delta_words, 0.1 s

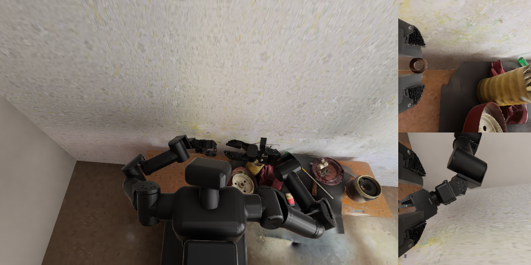R 152 1053 532, -95 13 29, 30 10 95, 41. L 103 1240 614, 64 74 20, -7 31 -95, 24. Camera 1387, 0 86 51, 100 0 0

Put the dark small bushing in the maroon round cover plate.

R left 1 up 9 away 3 tipnear 2 ccw 4 tipleft 2 open 1 L left 6 up 32 near 16 tipaway 9 cw 3 tipright 10 close 24
